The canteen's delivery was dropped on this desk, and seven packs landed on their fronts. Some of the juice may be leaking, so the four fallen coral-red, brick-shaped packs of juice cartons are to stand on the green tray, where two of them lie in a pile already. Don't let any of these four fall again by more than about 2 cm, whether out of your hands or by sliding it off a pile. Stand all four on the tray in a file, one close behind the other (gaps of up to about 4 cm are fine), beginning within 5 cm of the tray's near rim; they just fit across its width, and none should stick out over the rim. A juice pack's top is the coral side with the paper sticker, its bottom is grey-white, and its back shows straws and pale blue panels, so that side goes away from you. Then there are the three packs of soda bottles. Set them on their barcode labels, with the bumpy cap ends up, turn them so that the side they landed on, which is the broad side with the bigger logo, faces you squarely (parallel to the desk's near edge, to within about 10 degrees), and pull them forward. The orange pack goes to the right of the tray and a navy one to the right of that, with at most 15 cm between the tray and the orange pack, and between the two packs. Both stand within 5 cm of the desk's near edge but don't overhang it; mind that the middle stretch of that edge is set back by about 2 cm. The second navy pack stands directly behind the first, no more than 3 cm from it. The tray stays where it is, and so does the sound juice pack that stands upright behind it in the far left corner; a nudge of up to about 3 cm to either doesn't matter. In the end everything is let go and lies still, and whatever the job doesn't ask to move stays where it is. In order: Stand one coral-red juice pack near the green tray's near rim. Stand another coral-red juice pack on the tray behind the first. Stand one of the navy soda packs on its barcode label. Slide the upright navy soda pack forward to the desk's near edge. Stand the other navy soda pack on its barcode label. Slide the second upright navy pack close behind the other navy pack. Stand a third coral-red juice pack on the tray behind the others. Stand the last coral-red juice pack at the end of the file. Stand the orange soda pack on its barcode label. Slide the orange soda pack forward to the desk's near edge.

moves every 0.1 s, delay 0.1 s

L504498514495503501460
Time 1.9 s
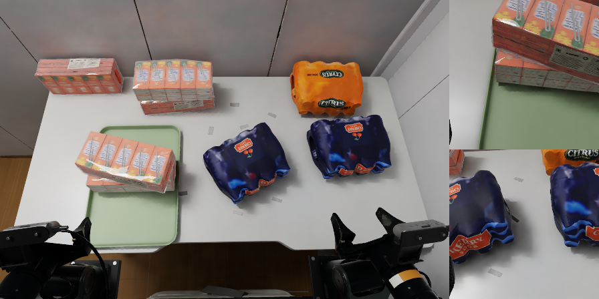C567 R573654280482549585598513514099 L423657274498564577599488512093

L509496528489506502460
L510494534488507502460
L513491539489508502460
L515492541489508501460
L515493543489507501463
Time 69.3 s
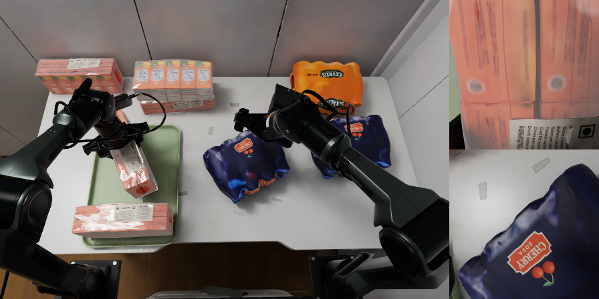C567 R525671337479590537594530481100 L438689327499600498585502553069

L503499489500474497490
L503499488501474498490
L503499486501474498490
L503500484501473498490
L503501483501474498490
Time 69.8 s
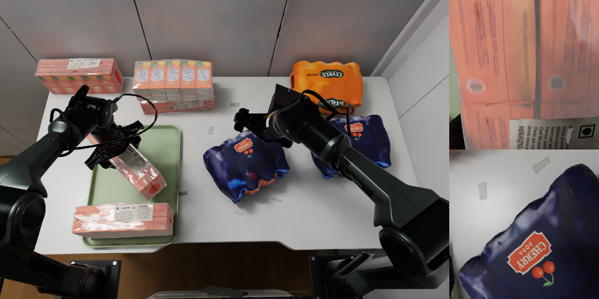C567 R525671337479590537594530481100 L437689322499600498564502577069

L505502481501474498490
L505502480501475498490
L505503478501475498490
L505504476501474498490
L505505476500475498490
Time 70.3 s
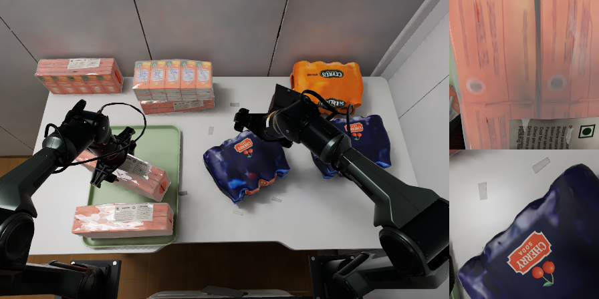C567 R525671337479590537594530481100 L438689313500600499530501595069

L505505478500478498490
L504505482500482498490
L504504486500486498490
L504504489501489498490
L504504490501490499490
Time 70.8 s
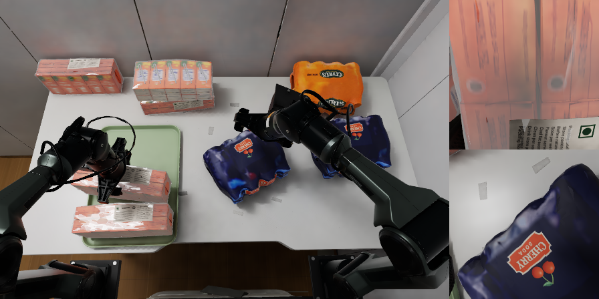C567 R525671337479590537594530481100 L438690307501600499510501599069

L504504490500491499490
L504504490500491499490
L503504490500491499490
L502504493500494499490
L502504496499497499490
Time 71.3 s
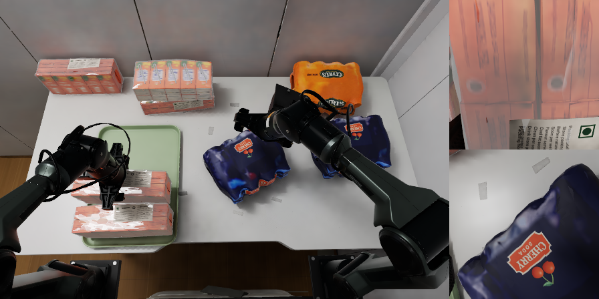C567 R525671337479590537594530481100 L439690303501600500499500600069

L502504498
L502503498
L502504498
L502504499
L502503499
L501503499
L501502499
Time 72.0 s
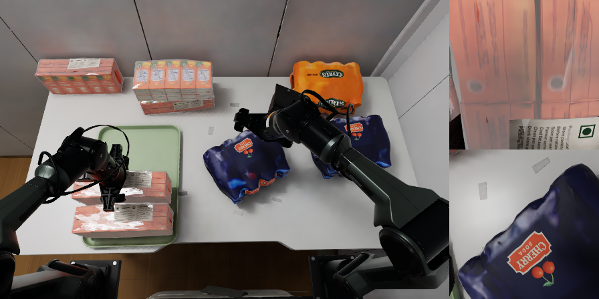C567 R525671337479590537594530481100 L440690303502600501498500600069

L500502499
hold
hold
hold
hold
hold
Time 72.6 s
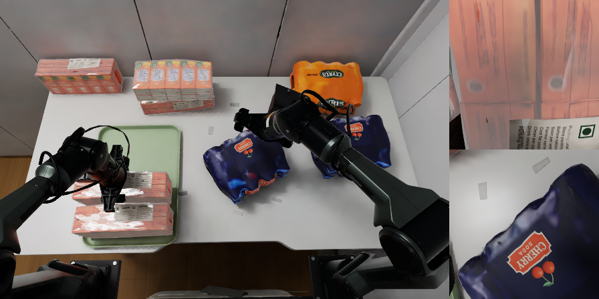C567 R525671337479590537594530481100 L440690303502600500498500600069

hold
L503506500500499499490
L505512500499499498490
L505511500
L503511500
L501510500
L501508500
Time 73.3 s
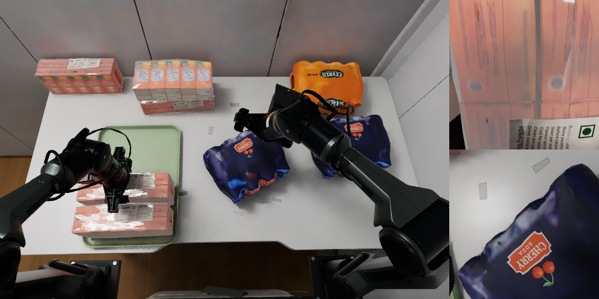C567 R525671337479590537594530481100 L441695303503600499497501600069

L500508498
L500507497
L499509496
L499511495
L499512495
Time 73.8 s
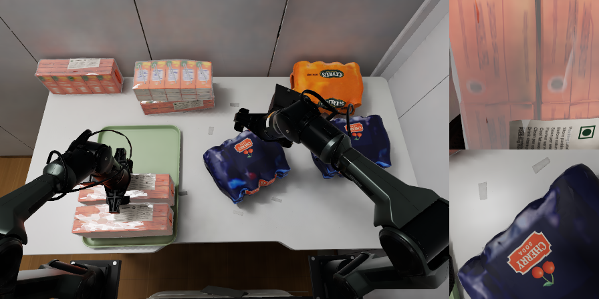C567 R525671337479590537594530481100 L441696303504600500496501600069

L499511495
L499511495
L499511496
L499511495
L499511495
L499511496
L499511496
L499511496
L499505496498501500515
L500500496498501499515
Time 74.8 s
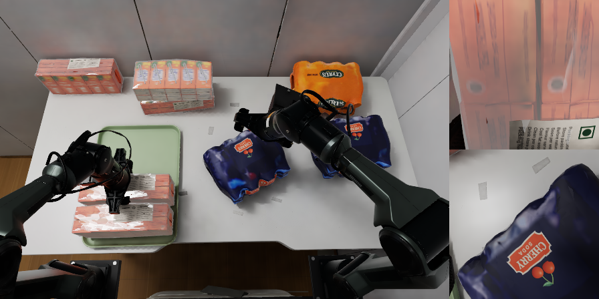C567 R525671337479590537594530481100 L441696303504600500496500600070

L500494498498501499513
L498488495496500500500
L497479494495500500500
L496471493495500501500
L496479493496500501500
